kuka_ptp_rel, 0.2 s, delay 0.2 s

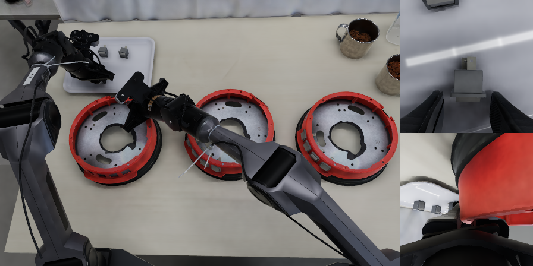R joints 51 153 -129 15 18 -18, 410 257 64, 41 67 -62, -85 53 0, 12. L joints 13 138 -106 -10 52 35, 509 385 22, 24 -8 -97, -27 -96 1, 40. Camera 0 1 853, 38 8 -92, 6 -100 -7

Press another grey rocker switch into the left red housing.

R: PTP_REL {A1 0.00, A2 -0.03, A3 -0.03, A4 -0.06, A5 0.06, A6 0.07}
R: GRIP(0.0)
L: GRIP(24.7)
